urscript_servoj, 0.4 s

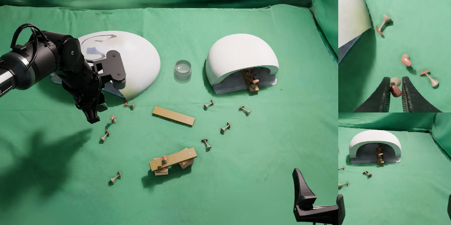R joints 3 1 0 -3 20 -2, 175 -296 151, 96 3 -29, 5 -100 5, 100. L joints -23 110 -81 -4 54 56, 374 142 79, 13 -19 -97, -96 -28 -7, 11. Camera -1 -13 681, 50 0 -86, -1 -100 0
servoj([0.0599, 0.0130, -0.0013, -0.0576, 0.3545, -0.0336]) # right
rq_move(0) # right
servoj([-0.3980, 1.9262, -1.4077, -0.0633, 0.9400, 0.9736]) # left
rq_move(228) # left

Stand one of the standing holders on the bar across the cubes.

servoj([-0.5937, 1.8216, -1.3713, -0.0330, 0.9669, 0.8370]) # left
rq_move(237) # left
